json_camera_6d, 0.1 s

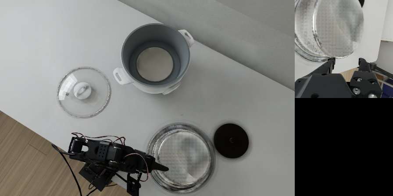R 32 192 707, 68 34 65, 67 9 -74, 36. Camera 891, 0 -24 -97
{"arm": {"position": [0.032, 0.192, 0.707], "rotation": [0.307, -0.938, 0.163, 0.666, 0.089, -0.741], "gripper": 0.036}}

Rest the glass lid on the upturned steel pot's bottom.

{"arm": {"position": [0.035, 0.167, 0.710], "rotation": [0.174, -0.968, 0.183, 0.693, -0.012, -0.721], "gripper": 0.036}}
